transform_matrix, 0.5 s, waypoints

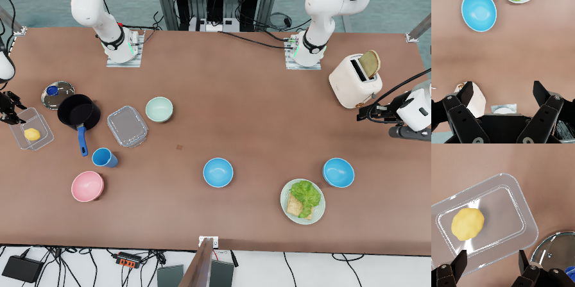R 441 -874 119, 0 -3 -100, -98 -22 1, 71. L 565 525 399, -17 -6 -98, -5 -100 7, 89. Camera 868 35 1036, -32 -1 -95, -2 100 0
right matrix: 0.220 -0.976 0.000 0.441 -0.975 -0.220 -0.031 -0.874 0.030 0.007 -1.000 0.119; gripper: 0.071
left matrix: 0.984 -0.053 -0.171 0.565 -0.064 -0.996 -0.063 0.525 -0.167 0.073 -0.983 0.399; gripper: 0.089

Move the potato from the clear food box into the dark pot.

right matrix: 0.006 -1.000 -0.017 0.508 -1.000 -0.006 0.009 -0.891 -0.009 0.017 -1.000 0.112; gripper: 0.070
